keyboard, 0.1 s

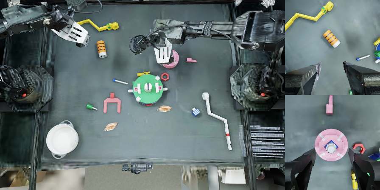R 110 914 396, 25 97 -1, -2 0 -100, 62. L -228 809 405, 25 96 15, 85 -14 -50, 40. Camera 990, 0 97 24, 100 0 0

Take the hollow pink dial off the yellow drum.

R> d1 f3 x1
